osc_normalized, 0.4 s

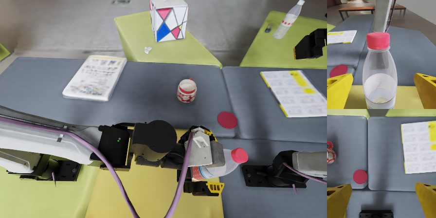R 277 -444 318, 45 1 -89, 1 -100 0, 94. L 2 -139 219, -3 -96 -29, -100 3 0, 93. Camera -79 -18 573, 54 2 -84, 3 -100 -1

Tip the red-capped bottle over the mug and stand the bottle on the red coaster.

[0.000, 0.000, 0.000, 0.000, 0.000, 0.000, -1.00, 0.002, -0.065, -0.082, 0.043, 0.001, -0.002, -1.00]
